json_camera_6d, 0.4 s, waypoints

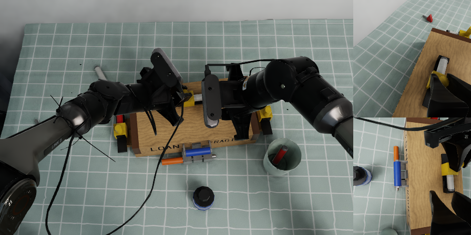R 82 -16 748, -42 19 89, -12 -98 16, 22. L 16 -54 814, 69 -12 72, 50 80 -34, 15. Camera 849, -3 -38 -93
{"right": {"position": [0.082, -0.016, 0.748], "rotation": [-0.900, 0.038, -0.434, -0.117, -0.981, 0.158], "gripper": 0.022}, "left": {"position": [0.016, -0.054, 0.814], "rotation": [0.534, -0.589, -0.606, 0.495, 0.799, -0.340], "gripper": 0.015}}

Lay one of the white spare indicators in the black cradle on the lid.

{"right": {"position": [0.082, -0.017, 0.748], "rotation": [-0.900, 0.035, -0.433, -0.115, -0.981, 0.158], "gripper": 0.022}, "left": {"position": [0.020, -0.055, 0.815], "rotation": [0.533, -0.589, -0.607, 0.493, 0.799, -0.343], "gripper": 0.000}}
